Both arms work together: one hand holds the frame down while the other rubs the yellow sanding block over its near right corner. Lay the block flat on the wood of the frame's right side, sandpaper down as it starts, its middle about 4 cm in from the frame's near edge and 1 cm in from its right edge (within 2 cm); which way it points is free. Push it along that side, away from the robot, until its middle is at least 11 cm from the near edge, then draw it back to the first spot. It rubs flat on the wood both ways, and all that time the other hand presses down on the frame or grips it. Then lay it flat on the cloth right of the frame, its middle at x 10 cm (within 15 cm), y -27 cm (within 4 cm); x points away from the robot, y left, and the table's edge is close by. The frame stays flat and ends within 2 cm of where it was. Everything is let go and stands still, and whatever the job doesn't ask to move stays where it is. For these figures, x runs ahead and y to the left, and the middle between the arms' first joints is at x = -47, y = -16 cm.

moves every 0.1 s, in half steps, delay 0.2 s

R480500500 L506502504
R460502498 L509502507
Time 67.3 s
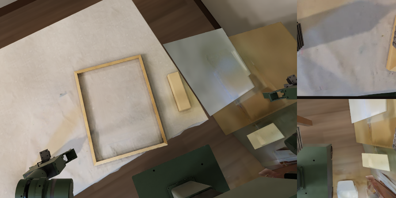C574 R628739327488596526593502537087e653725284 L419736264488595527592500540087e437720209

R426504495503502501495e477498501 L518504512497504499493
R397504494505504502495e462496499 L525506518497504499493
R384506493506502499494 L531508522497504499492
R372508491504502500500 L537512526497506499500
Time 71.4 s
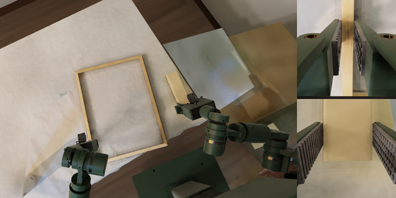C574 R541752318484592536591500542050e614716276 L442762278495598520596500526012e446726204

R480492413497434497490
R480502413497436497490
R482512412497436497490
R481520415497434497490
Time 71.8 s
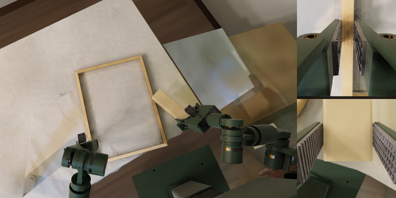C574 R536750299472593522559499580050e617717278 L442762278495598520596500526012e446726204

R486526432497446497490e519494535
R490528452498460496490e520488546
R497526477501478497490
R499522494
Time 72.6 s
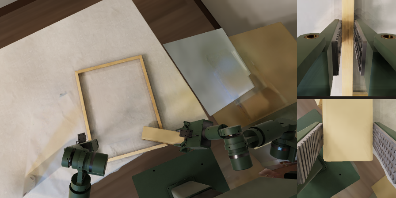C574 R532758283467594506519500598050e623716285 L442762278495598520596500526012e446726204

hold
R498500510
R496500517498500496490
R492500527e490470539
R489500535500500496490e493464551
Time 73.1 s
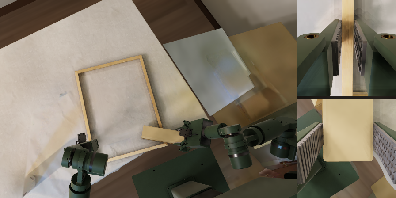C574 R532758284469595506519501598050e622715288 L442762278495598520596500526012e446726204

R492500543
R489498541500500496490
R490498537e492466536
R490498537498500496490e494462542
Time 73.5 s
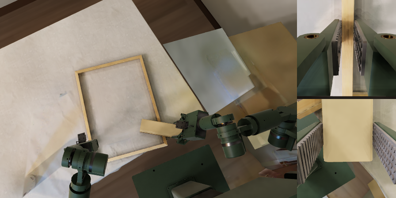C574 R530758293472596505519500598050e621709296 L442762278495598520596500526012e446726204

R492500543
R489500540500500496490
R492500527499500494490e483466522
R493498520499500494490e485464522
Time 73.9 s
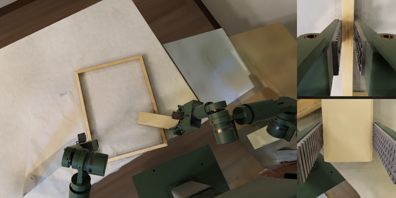C574 R528758301475597504519501598050e619702301 L442762278495598520596500526012e446726204

R499498507499500494490
R503500488499498494490
R506500473499500494490
R508500464
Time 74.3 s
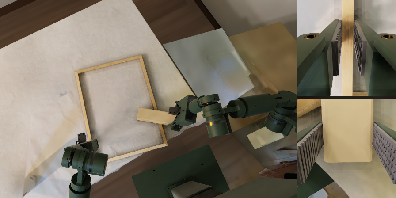C574 R527758302479598504519500598050e616698303 L442762278495598520596500526012e446726204

R509500459498498496490
R508500462
R508500464498500496490
R510502463
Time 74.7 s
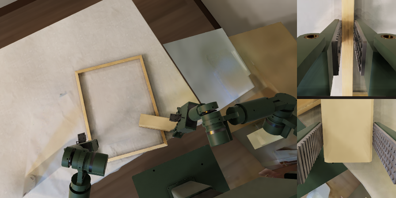C574 R529758294482598503519500598050e614699301 L442762278495598520596500526012e446726204

R510500461500498496490
R510500461
R506500469498500496490
R504500479498500494490
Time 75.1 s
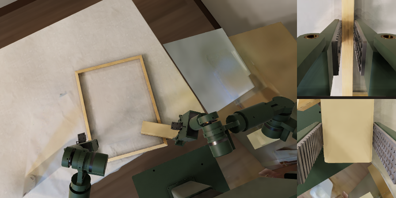C574 R532758286485599503519500598050e612700299 L442762278495598520596500526012e446726204

R502500488
R498500496
hold
hold
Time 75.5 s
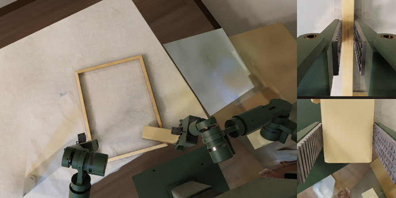C574 R532758283488599502520500598050e610700297 L442762278495598520596500526012e446726204

hold
R504488505
R507476510
R514472529501518502490
R523470544501536502490
R536476569500552500490
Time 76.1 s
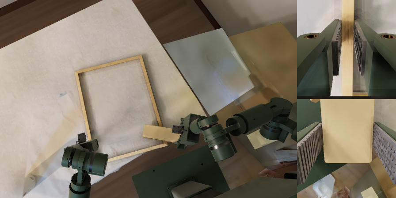C574 R534754287488599503525500597050e611699298 L442762278495598520596500526012e446726204

R546480587500562500490e522518501
R550496592500564500490e524524496
R548510586500566500490
R536530565500556500490
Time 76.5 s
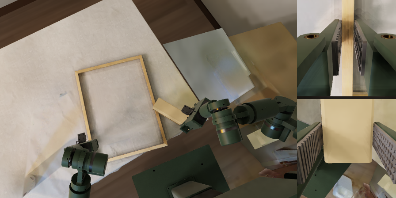C574 R543751304490599508565500576050e616702300 L442762278495598520596500526012e446726204

R523546538500542500490
R512546519499522498490
R504542505
R503532501
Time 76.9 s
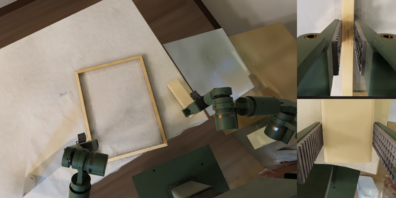C574 R549758314494599511586500552050e620706299 L442762278495598520596500526012e446726204

R503522501
R500510500
hold
hold
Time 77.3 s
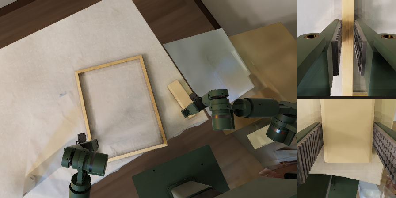C574 R549763314494599511586500551050e622708298 L442762278495598520596500526012e446726204

hold
R500502500500500500519 L500500500500500500531
R500500500500500500519 L500500500500500500531
R502500499500500500518 L500500500500500500527
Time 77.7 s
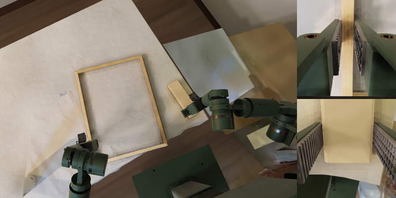C574 R549763314494599511586500551050e622708298 L442762278495598520596500526014e446726204

R500500500500500500508 L500500500500500500509
hold
hold
hold
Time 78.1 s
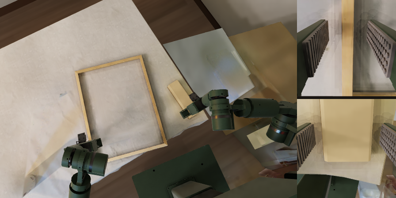C574 R549763314494599511586500551067e621707298 L442762278495598520596500526041e446725205

R500484500 L502484499
R502470499 L501470497
R499448498 L500448500
R499430498 L501430497
R497440499 L502440499
R497456499 L501456502
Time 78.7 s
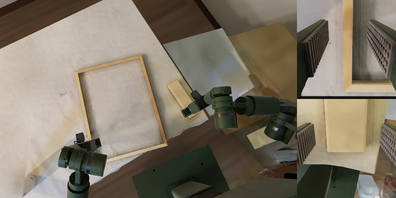C574 R550753314494599511586499551067e619704300 L442752276495598519596500526041e446723210

R500478500 L501476502
R498494501 L501492502
hold
hold
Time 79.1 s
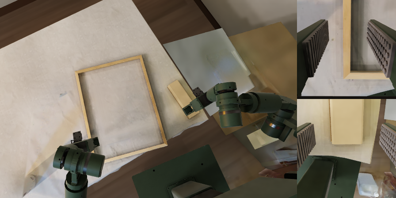C574 R549747314494599511586500552067e617702301 L442746277495598520596500526041e447720215

hold
hold
hold
hold
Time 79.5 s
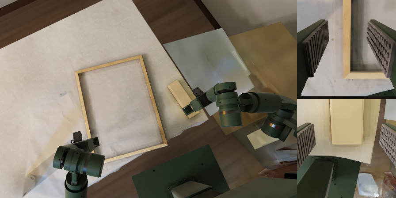C574 R549747314494599511586500552067e616701301 L442746277495598520596500526041e447720216

hold
hold
hold
hold
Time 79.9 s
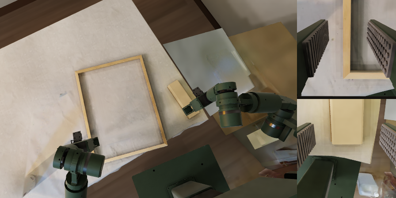C574 R549747314494599511586500552067e616701301 L442746277495598520596500526041e447720216

hold
hold
hold
hold
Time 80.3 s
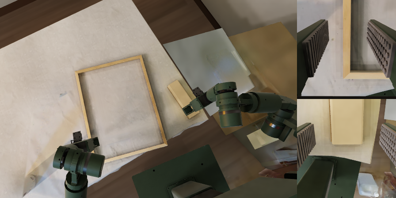C574 R549747314494599511586500552067e616701301 L442746277495598520596500526041e447720216

done
